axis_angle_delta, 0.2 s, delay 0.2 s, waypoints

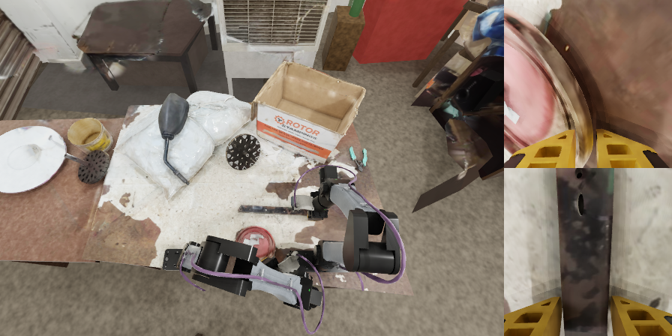R 183 -206 58, 0 20 -98, 100 -2 -1, 29. L -18 -31 63, 41 28 -87, -73 -47 -49, 9. Camera -88 16 950, 46 1 -89, 1 -100 0

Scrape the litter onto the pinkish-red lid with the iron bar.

right position: -0.3 -0.1 -0.2; rotation: -0.28 0.90 0.32 0.7; gripper: 0.0
left position: 0.3 0.5 -0.2; rotation: 0.17 -0.57 -0.80 1.5; gripper: 0.0
